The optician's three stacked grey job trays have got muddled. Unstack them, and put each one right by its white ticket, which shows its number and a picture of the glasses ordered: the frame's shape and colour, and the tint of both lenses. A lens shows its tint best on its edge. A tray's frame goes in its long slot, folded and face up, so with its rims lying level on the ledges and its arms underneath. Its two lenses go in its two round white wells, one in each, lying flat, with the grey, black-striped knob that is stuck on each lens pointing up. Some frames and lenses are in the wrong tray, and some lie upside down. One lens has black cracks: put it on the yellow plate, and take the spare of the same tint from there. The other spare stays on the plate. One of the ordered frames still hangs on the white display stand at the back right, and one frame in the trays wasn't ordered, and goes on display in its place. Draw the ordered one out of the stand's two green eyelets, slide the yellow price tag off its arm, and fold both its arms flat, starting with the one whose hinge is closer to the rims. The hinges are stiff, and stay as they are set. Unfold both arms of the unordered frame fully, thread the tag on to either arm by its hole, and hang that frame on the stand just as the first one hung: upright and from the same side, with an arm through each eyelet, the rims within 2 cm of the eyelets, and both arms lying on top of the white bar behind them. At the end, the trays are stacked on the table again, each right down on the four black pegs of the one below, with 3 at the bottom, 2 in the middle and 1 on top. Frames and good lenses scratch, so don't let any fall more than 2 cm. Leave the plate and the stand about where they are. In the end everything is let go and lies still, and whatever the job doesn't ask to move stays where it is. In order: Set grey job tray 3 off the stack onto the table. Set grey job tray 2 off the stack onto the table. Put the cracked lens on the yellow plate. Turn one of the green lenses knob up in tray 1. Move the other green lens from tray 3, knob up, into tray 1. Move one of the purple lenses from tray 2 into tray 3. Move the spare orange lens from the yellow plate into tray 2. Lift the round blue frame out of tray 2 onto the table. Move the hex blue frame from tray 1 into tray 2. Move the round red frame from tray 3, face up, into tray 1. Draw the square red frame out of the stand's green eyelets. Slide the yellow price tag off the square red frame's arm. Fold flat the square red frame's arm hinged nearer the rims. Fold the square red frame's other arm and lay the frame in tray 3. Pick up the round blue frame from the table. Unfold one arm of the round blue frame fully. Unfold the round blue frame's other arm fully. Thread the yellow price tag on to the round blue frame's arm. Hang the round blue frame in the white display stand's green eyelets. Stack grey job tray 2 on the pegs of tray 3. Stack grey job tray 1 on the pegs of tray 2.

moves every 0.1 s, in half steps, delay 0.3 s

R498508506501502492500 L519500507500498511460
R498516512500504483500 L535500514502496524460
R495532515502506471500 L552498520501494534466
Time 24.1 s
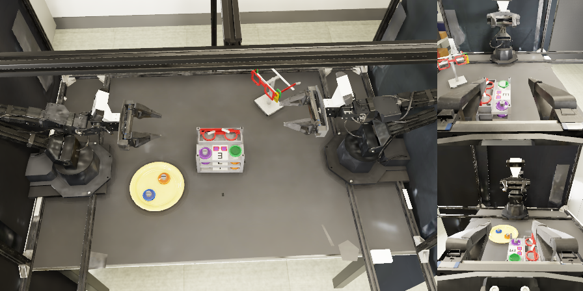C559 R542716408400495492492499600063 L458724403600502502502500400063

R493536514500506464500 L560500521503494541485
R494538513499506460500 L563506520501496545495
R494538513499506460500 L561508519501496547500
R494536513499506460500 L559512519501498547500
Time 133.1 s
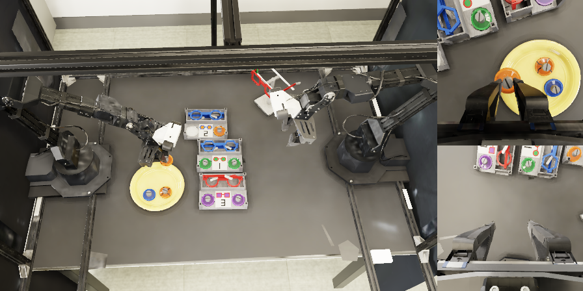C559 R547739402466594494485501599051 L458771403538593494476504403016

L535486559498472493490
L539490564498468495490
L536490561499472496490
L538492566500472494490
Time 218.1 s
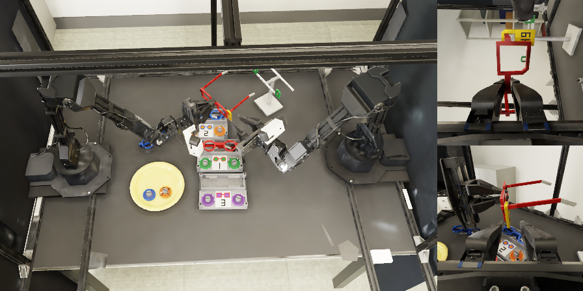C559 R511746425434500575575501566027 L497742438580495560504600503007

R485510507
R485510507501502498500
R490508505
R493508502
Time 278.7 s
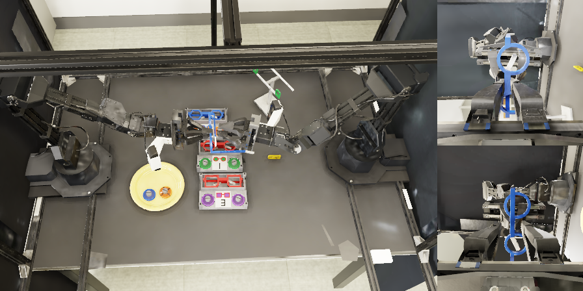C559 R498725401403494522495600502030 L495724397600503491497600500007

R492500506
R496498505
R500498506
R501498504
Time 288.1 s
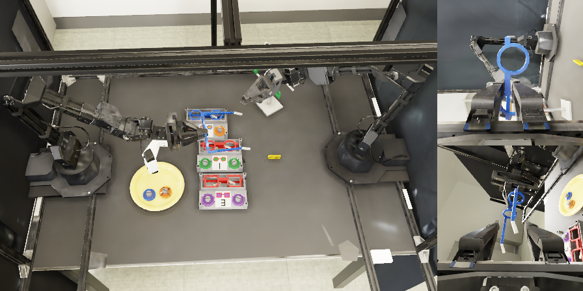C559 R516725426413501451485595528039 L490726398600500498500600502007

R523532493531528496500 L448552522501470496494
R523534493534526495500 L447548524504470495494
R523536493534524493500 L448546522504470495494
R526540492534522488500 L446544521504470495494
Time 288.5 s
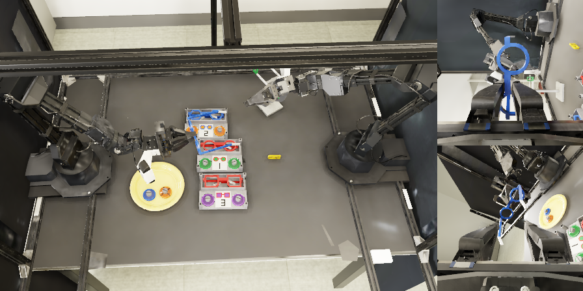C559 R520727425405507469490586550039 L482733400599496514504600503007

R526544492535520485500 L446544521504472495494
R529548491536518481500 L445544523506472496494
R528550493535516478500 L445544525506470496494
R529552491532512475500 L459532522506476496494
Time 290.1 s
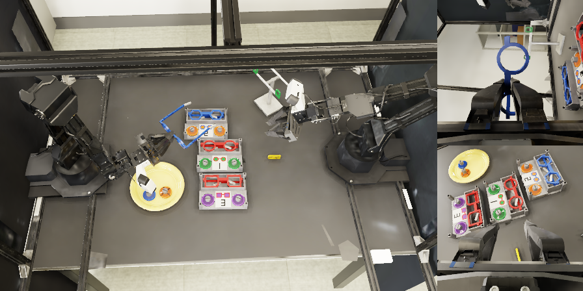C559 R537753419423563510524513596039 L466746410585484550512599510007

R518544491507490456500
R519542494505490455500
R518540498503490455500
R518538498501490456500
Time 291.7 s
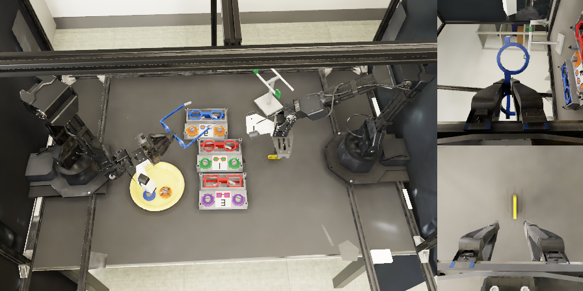C559 R548778414495600500500500600039 L466746411585485550512599510007

R515526505500502494500
R515526505501502492500
R513518505500502494500
R513512506
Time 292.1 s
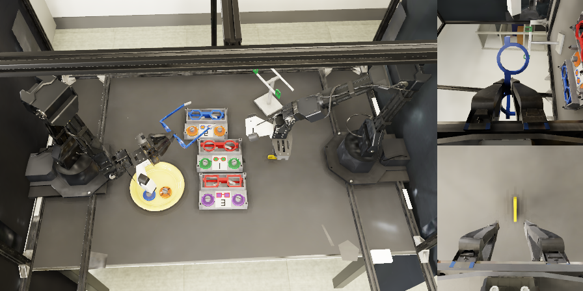C559 R548781414497600499500501600039 L466746411585485550512599510007

R511510506
R513510506
R509508505
R511508506
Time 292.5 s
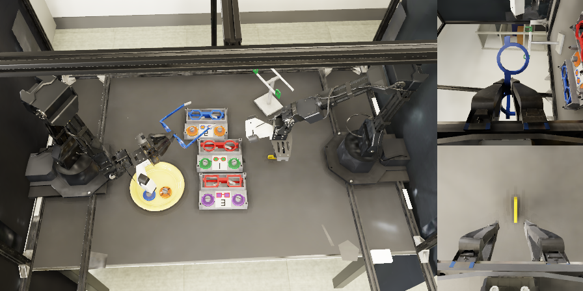C559 R548783414498600499500501600039 L466746411585485550512599510007

R507506505
R508504503
hold
hold
hold
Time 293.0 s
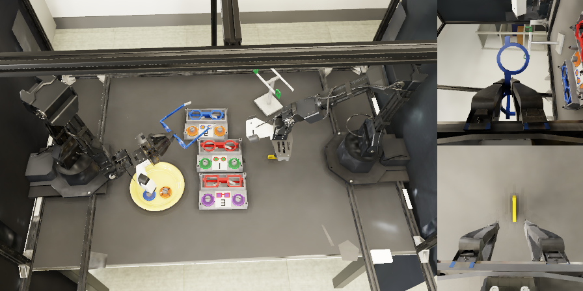C559 R549784415499600499500501600039 L466746411585485550512599510007

hold
hold
R499512502502500501488
R499522504503500499488
R497524503503500499493
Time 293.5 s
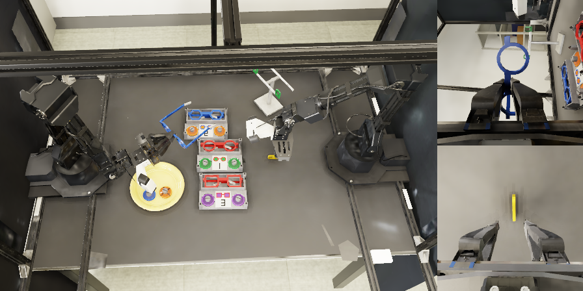C559 R550784415499600499500501600039 L466746411585485550512599510007

R496514501
R497512501
R499514502
R497516501
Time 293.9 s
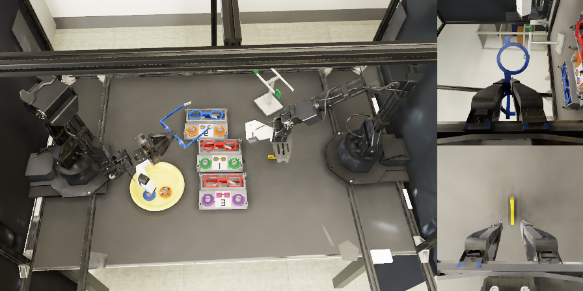C559 R550787415500600501500499600028 L466746411585485550512599510007

R497518501
R497516501
R497510501
hold
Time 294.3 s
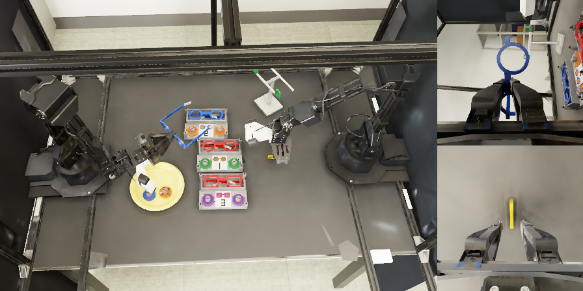C559 R549789416500600501500499600028 L466746411585485550512599510007

hold
hold
hold
R500500500502500501472
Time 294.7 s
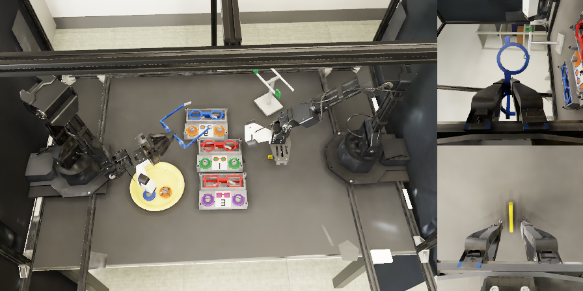C559 R549791416500600501500499600028 L466746411585485550512599510007

R500500500502500501472
R501500498502500501486
hold
hold
hold
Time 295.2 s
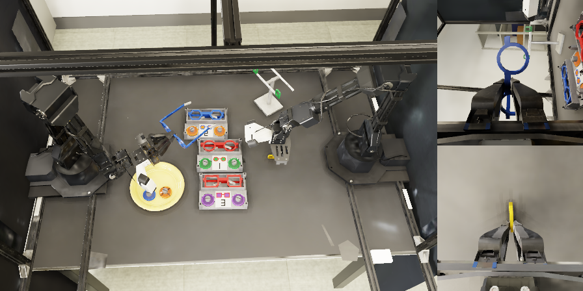C559 R549791416500600501501499600004 L466746411585485550512599510007

R491472497501500504496
R482444498499500508496
R482440498495504515496
R484448499492506523496
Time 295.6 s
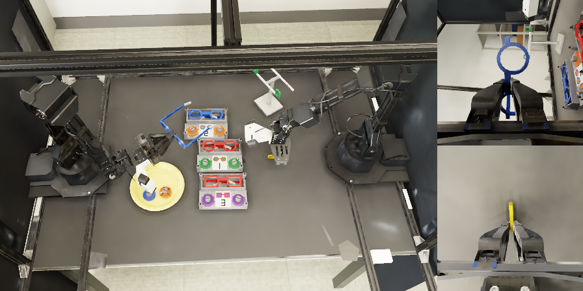C559 R549791416500600502501498600004 L466746411585485550512599510007

R479462499489510530496
R476472502487514538496
R470476502487516542496
R467476503487518542496
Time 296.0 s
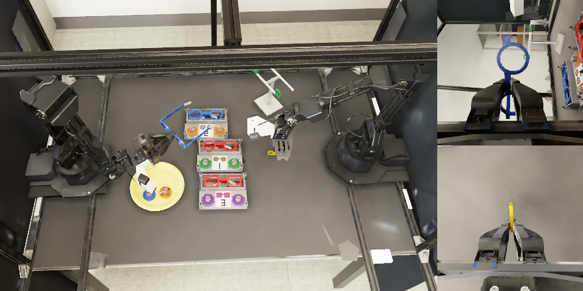C559 R548782415491600499503501600004 L466746411585485550512599510007

R465476503489516543496
R463476504491518544496
R462474499493516544496
R461472495496514543497
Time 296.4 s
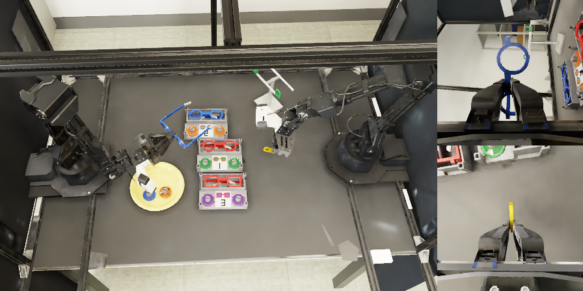C559 R543779415467594494511510599004 L466746411585485550512599510007

R461470497499514544497
R459468496500516542497
R458472498503516541497
R456474499505516540497
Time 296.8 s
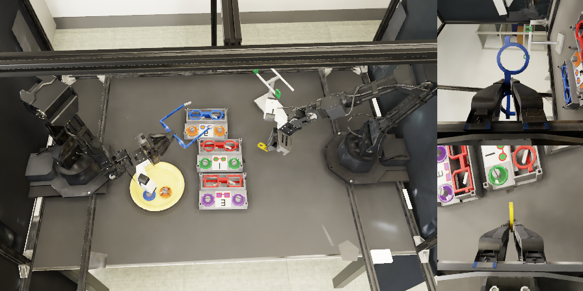C559 R537774415444582495517518597004 L466746411585485550512599510007

R455474501510518539497
R456472504513522536497
R452462504515524537497
R447456505517526538497
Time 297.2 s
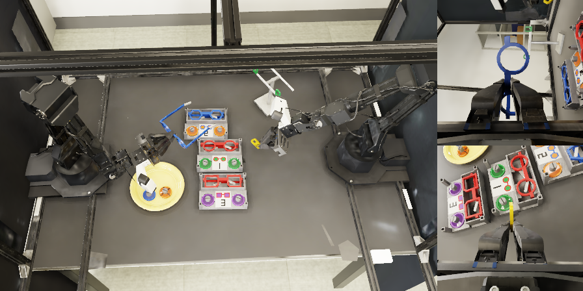C559 R530769414424565502521521596004 L466746411585485550512599510007

R446454504522526535497
R446454502523528531497
R451458502524530529497
R455460501524530528497
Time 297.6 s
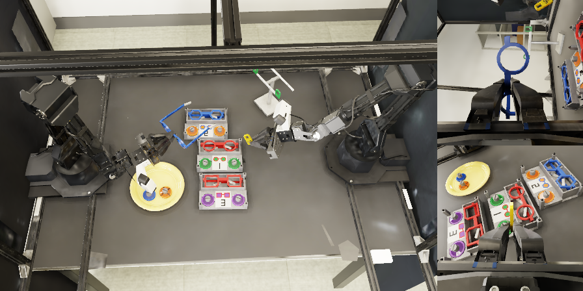C559 R523764415414547519530517594004 L466746411585485550512599510007

R457462502526532524497 L501496498
R461462501526534524497 L503494497499500497494
R464464500524536523497 L506492502
R466464501522536522497 L509492505
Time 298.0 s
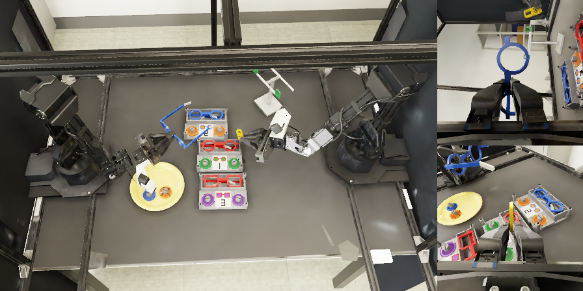C559 R516758416413528540545510589004 L466746411585485550512599510007

R468468501519536519497 L510492508
R470470502517536519497 L513492511
R475474517512528515497 L511492510
R479482524507518509497 L509490510
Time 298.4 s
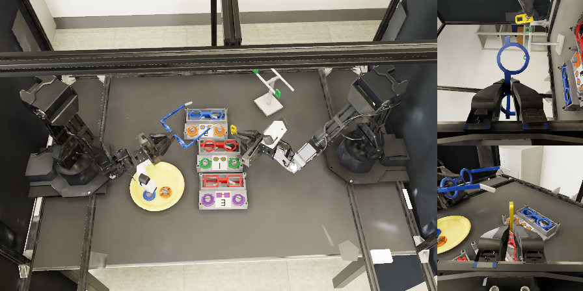C559 R510753417422511561562504578004 L467746411585485550512599510007

R483486530504514506497 L507490505
R486488529502510505497 L508492503
R489490526501506503497 L503494503
R490490522 L501496503500498500494
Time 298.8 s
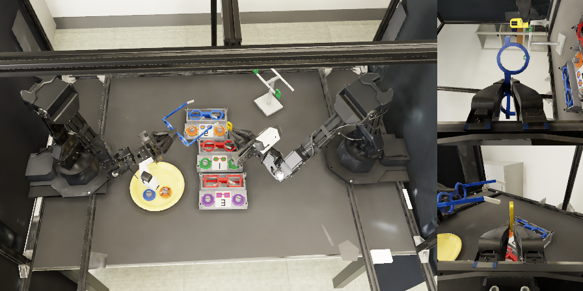C559 R507751419431502572572504569004 L468746413585485550512599509007

R491490520 L501498503
R491490520 L501498503502500501494
R491490520 L499498502
R493490519
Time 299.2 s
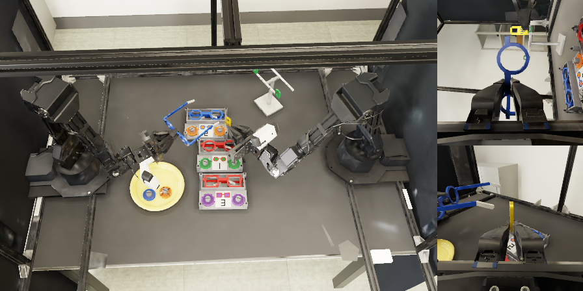C559 R506751423434502575575504566004 L468746413585485550512599509007

R495492513
R497492508
R499492504
R500492506
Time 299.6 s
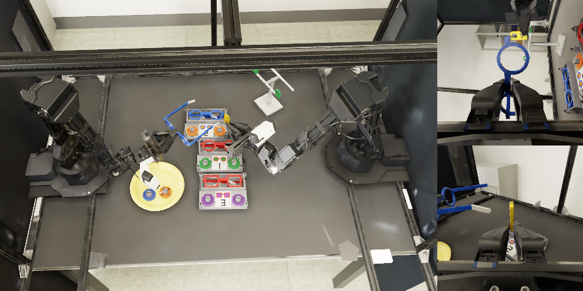C559 R505751425434501575575503566004 L469746413585485550512599509007

R498490506
R499492504
R501492504
R499492502
R501494504
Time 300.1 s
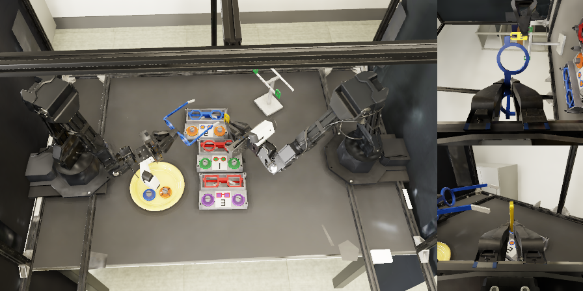C559 R505750425434501575575503566004 L469746413585485550512599510007

R501496503
hold
hold
hold
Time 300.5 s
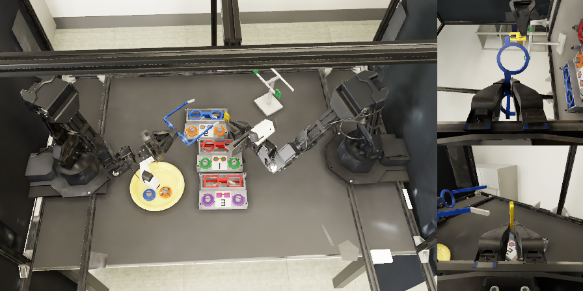C559 R505750426434501575575504566004 L468746413585485550512599510007

L506496506
L511492510
L516490514
L519490513
L518490508
L517494506
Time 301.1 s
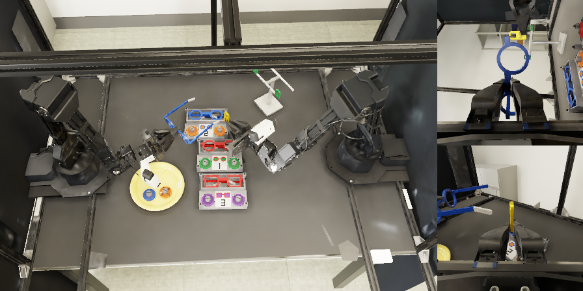C559 R505750426434501575575504566004 L469745415585485550511599510007

L518494504
L516494503
L515494505
L515494505
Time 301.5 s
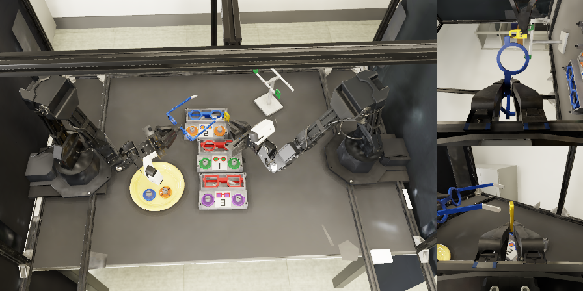C559 R505749426434501575575504566004 L471745417585485550511599510007

L514496503
L511500500
L510502495
L508500496
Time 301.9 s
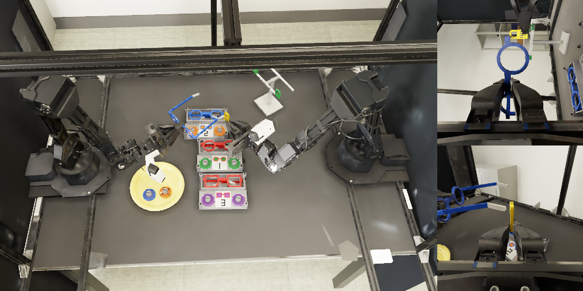C559 R505749426434501575575504566004 L472744418585485550511599510007

L508498496
L507498498
L508498496
L505500498
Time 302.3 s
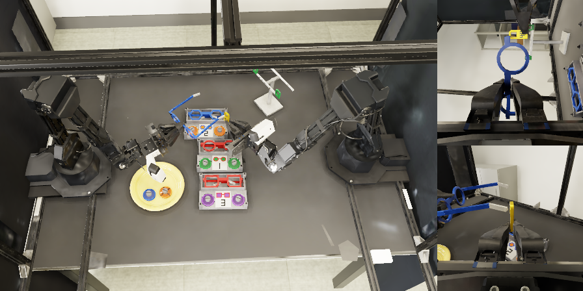C559 R505749426434501575575504566004 L473745418585485550511599511007

hold
hold
hold
hold
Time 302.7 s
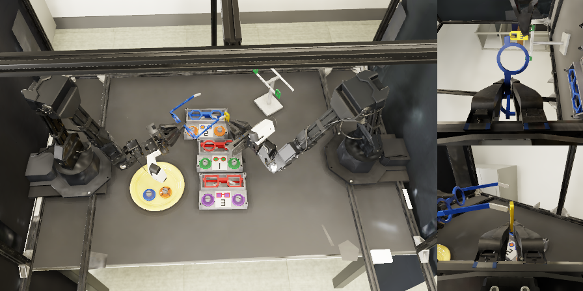C559 R505749426434501575575504566004 L473744418585485550512599510007

L502498501
L505500504
L509502505
L509502510
L509504512
L507504509
L506504506
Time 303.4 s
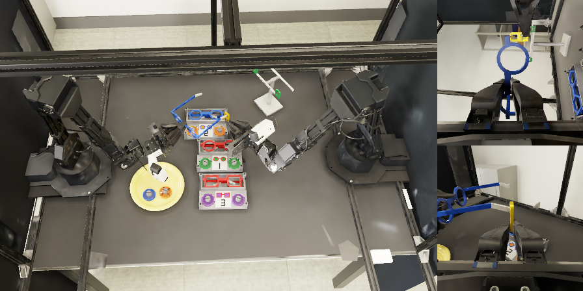C559 R505749426434501575575504566004 L475744418585484550512599510007

L503502503
hold
hold
hold
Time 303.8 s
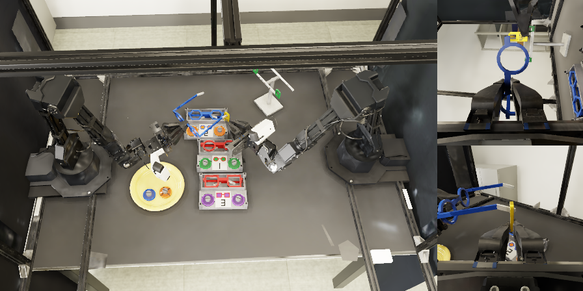C559 R505749426434501575575504566004 L476745420585484550512599510007

L502502505
L504502508
L509504510
L512504513
L516506516
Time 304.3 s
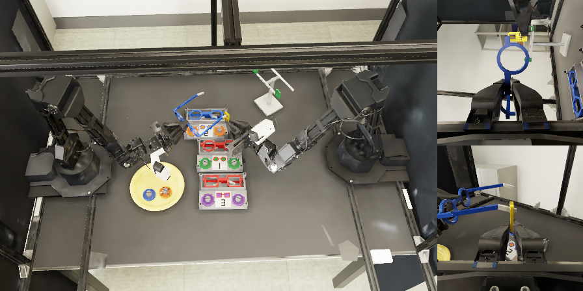C559 R505749426434501575575504566004 L476745420585485550512599510007

L516506520
L526502524
L532498530
L539496535
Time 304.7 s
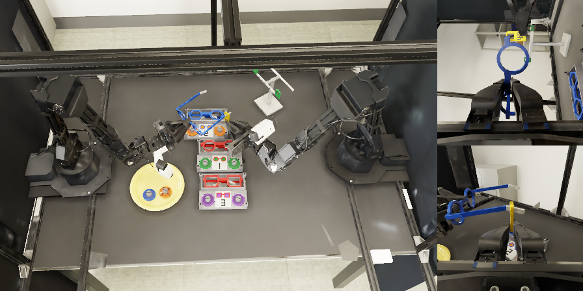C559 R505749426434501575575504566004 L478746423585485550512599510007

L541492535
L527496524
L525494519
L525492519
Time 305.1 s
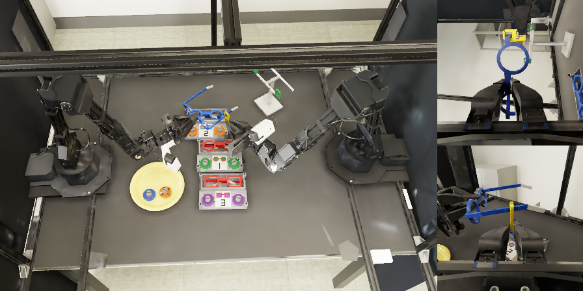C559 R505749426434501575575504566004 L484746428585485550512599510007

L526494524
L516494514
L513494511
L514496509
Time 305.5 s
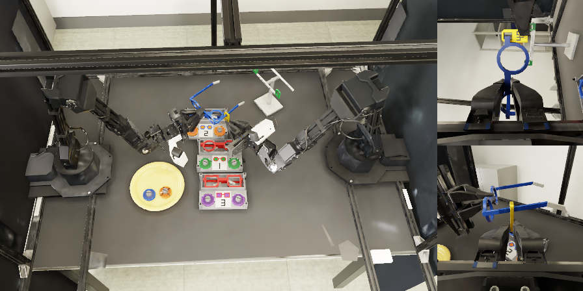C559 R505749426434501575575504566004 L489745432585485550512599510007

L515496512
L512496513
L512494513
L513494511
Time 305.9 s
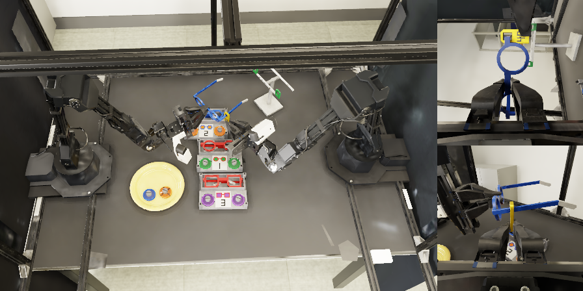C559 R505749426434501575575504566004 L491744435585485550512599510007

L510494508
L505496504
L501496503
L502496501
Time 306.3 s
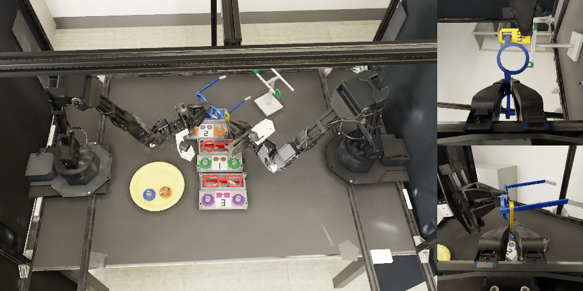C559 R505749426434501575575504566004 L494744437585485550512599510007

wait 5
R500500500500500500521
R498500499500500500521
R500500500500500500514
hold
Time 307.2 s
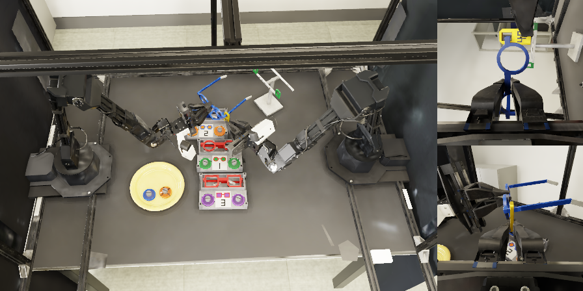C559 R505749426434501575575504566006 L494744437585485550512599510007

hold
hold
hold
R514498479500498500500 L508510507502504501494
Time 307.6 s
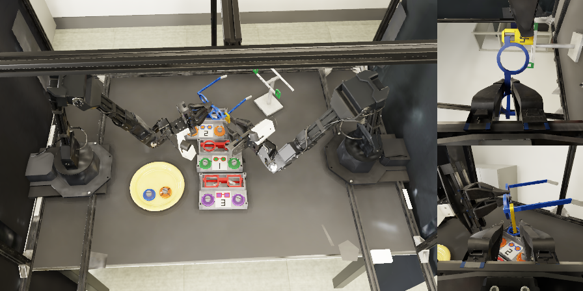C559 R505749426434501575575504566023 L494744437585485550512599510007

R529494459499496502500 L518522515504506499494
R537490460492486504500 L529538525505510498494
R535488468486478504500 L536548531505512498494
R529488497479474505500 L539550533505514498494
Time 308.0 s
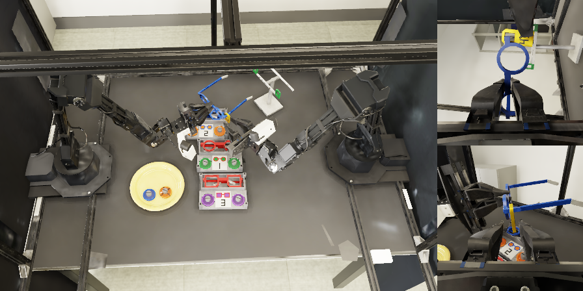C559 R506749425434501575575504566023 L495745437586485549512599510007

R525488513473472505500 L540550531503516499494
R524488521470472507500 L538538530503512499494
R522486521468470506500 L537528528503508499494
R524490515467470503500 L533510522
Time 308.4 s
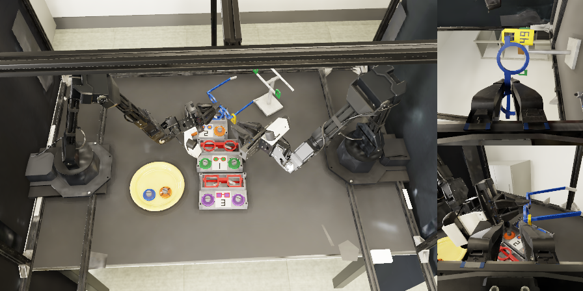C559 R512746420424505565565514575023 L502752443589482542514598512007

R524488515467470503500 L526502516
R528488516466472501500 L518500510
R532490518466472499500 L512500508
R535490516468474495500 L506500506
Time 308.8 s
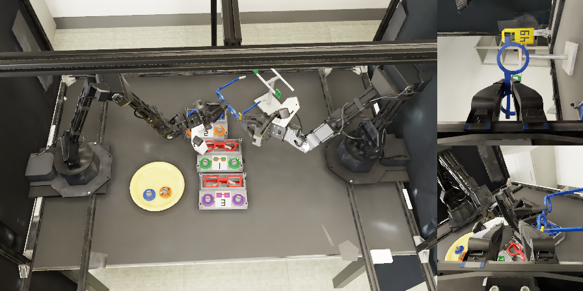C559 R516742423413512549549534580023 L508756448591481538516598513007

R538492518469476491500 L502502505
R536486519476480485500
R533482520481484481500
R534486523486490474500
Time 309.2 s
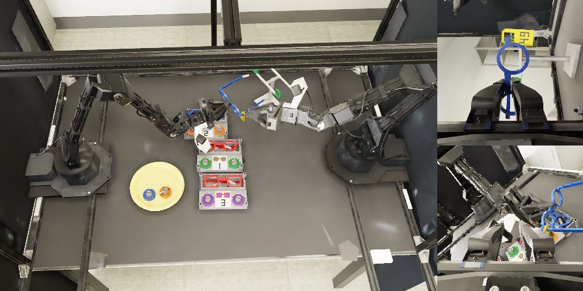C559 R521738426406518530535553577023 L510756449591481537516598513007

R534486525490496469500
R526490517493498470500
R519492517497504473500
R522492521503506467500
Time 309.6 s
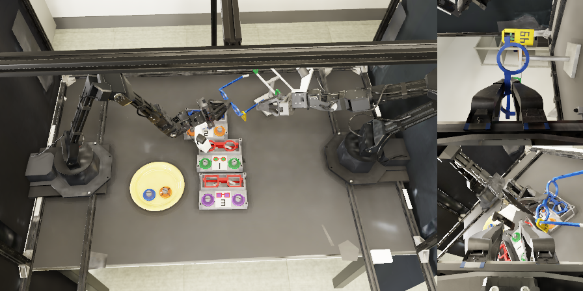C559 R529734430407531519534559573023 L510756449591481537516598512007

R528492523510508459500
R531494521509512456500
R528498523511516457500
R525504519513516456500
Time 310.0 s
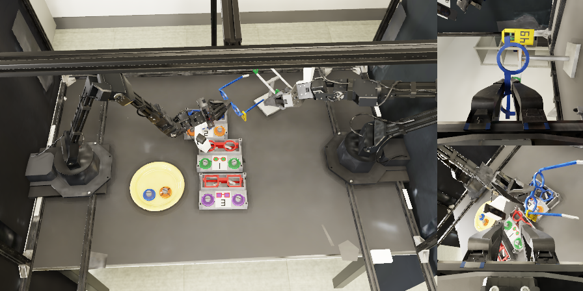C559 R535733433415548519546554570023 L510756449591481537516598512007

R522504521515520457500
R521502520516520461500
R512500513514514473500
R507500511514512479500
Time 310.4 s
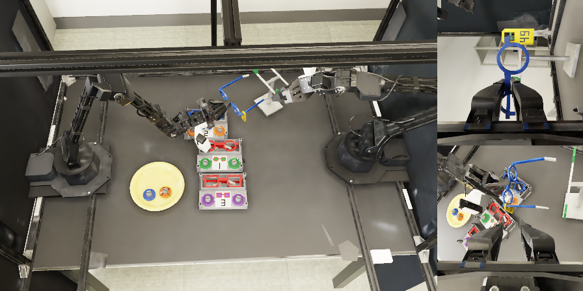C559 R542733436432567530565536566023 L510756449591481537516598512007

R505502510514512479500
R506502508514512479500
R504500508512510483500
R504500506514512484500
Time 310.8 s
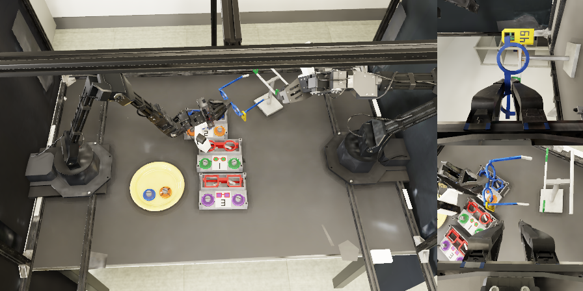C559 R546733439447574542576520561023 L510756449591481538516598512007

R504500508516514484500
R501498504513510486500
R497498503508506490500
R494500500504502495500
